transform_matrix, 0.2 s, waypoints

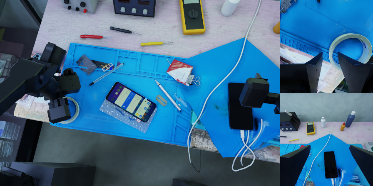R 352 -310 290, 78 1 -63, 1 -100 -1, 86. L 294 264 25, 1 0 -100, -91 -42 -1, 33. Camera 121 -26 848, 27 4 -96, 15 -99 0
right matrix: 0.625 0.007 0.780 0.352 -0.004 -1.000 0.011 -0.310 0.780 -0.010 -0.625 0.290; gripper: 0.086
left matrix: 0.425 -0.905 0.010 0.294 -0.905 -0.425 0.000 0.264 0.004 -0.009 -1.000 0.025; gripper: 0.033

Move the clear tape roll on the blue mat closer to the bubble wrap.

left matrix: 0.416 -0.909 0.007 0.294 -0.909 -0.416 -0.001 0.264 0.004 -0.006 -1.000 0.023; gripper: 0.031
